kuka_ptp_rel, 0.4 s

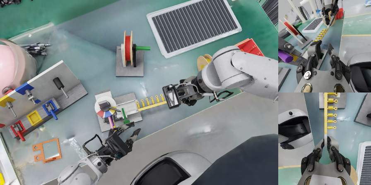R joints -99 -31 86 -125 -38 -36 61, 290 -217 89, 18 47 -86, 93 -36 0, 9. L joints 51 -50 -11 -90 76 -17 29, 300 -40 97, 11 -98 -14, -96 -7 -26, 20. Camera 224 2 891, 20 -16 -97, -62 -78 0

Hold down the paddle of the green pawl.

R: PTP_REL {A1 2.55, A2 -1.01, A3 -2.59, A4 0.21, A5 -0.25, A6 0.81, A7 1.58}
R: GRIP(0.0)
L: GRIP(20.0)
